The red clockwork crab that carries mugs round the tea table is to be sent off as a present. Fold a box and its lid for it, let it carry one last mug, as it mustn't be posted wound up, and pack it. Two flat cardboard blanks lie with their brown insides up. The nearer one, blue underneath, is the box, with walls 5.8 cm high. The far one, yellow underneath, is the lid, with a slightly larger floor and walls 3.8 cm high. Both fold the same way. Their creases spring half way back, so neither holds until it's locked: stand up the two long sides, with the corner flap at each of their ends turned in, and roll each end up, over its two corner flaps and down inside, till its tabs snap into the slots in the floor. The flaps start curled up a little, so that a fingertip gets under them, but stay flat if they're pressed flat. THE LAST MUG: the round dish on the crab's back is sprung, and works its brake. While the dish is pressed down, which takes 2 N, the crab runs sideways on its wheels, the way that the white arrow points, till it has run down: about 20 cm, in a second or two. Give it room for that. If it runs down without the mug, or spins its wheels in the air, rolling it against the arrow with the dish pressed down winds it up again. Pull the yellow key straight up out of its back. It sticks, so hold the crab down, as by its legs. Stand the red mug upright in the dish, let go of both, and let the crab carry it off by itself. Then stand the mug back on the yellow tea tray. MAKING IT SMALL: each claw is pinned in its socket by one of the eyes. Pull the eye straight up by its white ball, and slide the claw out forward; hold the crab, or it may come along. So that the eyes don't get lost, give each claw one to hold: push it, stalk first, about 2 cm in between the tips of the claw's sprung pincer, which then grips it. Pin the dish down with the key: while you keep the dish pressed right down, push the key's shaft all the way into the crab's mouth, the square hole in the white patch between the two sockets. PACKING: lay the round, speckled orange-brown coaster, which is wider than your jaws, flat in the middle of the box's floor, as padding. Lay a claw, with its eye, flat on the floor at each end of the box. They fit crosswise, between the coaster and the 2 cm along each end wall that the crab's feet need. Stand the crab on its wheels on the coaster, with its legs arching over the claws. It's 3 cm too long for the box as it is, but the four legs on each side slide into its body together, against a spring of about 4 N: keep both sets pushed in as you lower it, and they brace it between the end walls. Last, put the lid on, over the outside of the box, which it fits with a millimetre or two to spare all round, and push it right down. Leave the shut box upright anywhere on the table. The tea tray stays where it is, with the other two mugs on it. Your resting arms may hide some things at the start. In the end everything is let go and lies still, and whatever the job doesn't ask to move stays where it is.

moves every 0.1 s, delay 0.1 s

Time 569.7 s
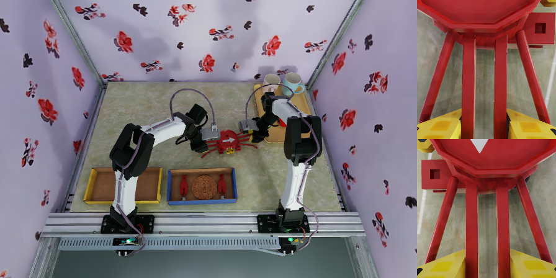C560 R552731387459591490481502598029 L501731377540591506521498402029

R499440497 L501441498
R499437493 L499438496
R495438483500501500490 L496440487
R491441474500502500490 L493443479501502499490
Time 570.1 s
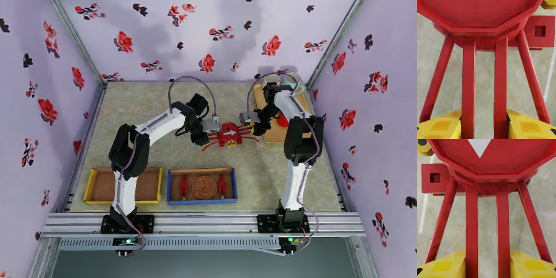C560 R552720389459591491481502598029 L501720379539592507521498402029

R484455461500503499490 L487457468500503499490
R478467454500504499490 L485469462500504499490
R483479461499503499490 L490482468500503499490
R484487462499503499490 L489490468500502498490
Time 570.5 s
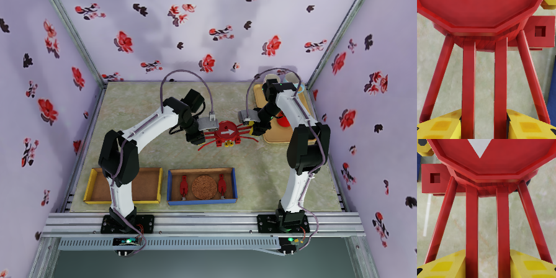C560 R546709378458590492483501599029 L496708370539592505518498402029

R483490464500503499490 L489494470501503498490
R486491468501503499490 L493495474501503498490
R484487468502504499490 L493492475503503497490
R483487466503504499490 L493492474504504497490
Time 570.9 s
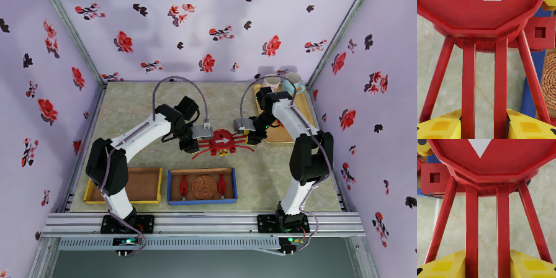C560 R542710369458590490485504599029 L491709362538592503517496402029

R486489472503504499490 L494494478503503497490
R485488469503504499490 L494493476503503497490
R485489468503504499490 L493494475503504497490
R488491472503504499490 L495495478503503497490
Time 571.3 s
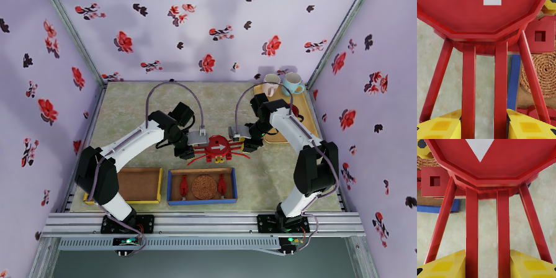C560 R537709360458590491487503599029 L487708354538592502515496401029

R486489470503504499490 L494494476503503497490
R485490468503504499490 L493495474503504497490
R488492473503504499490 L494496479503503497490
R487491470503504499490 L493496476503504497490
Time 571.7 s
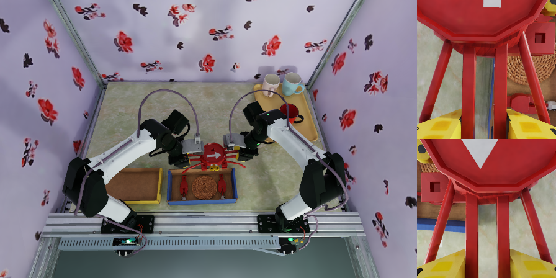C560 R531709349458591493489503599029 L482707345539592502512497401029

R485492468502505499490 L492496474502504498490
R488494473502504499490 L494497478502503498490
R489494473502504499490 L494497478502503498490
R490495475502504499490 L494498480502503498490
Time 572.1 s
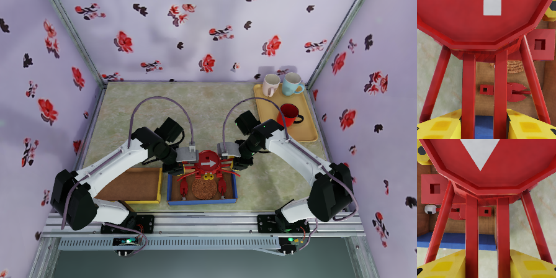C560 R526708342458591494491503600029 L479707338539592501510497401029

R489496474502504499490 L494499479502503498490
R494495481502504499490 L496498484502503498490
R496499486502504500490 L500501489502503498490
R496502490502503500490 L503505493502502498490
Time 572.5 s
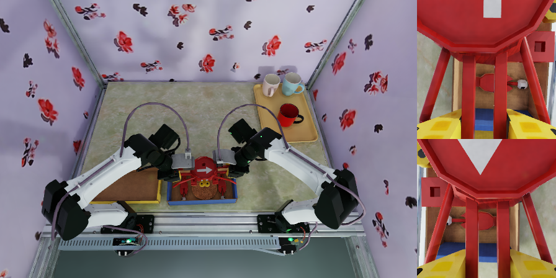C560 R522708335459591494493503600029 L476707332539592500509497400029

R496504491503503500490 L504507494502502498490
R496502493503503500490 L505506496503502497490
R496501496504503500490 L505504498504502497490
R497499497504503500490 L506503499504502497490
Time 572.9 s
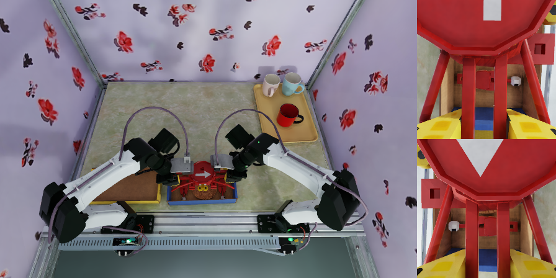C560 R521711331459591493494505600029 L475710329539592499507495400029

R497500497504503500490 L506503499504502497490
R497500497504503500490 L507503500504502497490
R498499499505502500490 L507502501504501497490
R499497501505502500490 L507500503504501497490
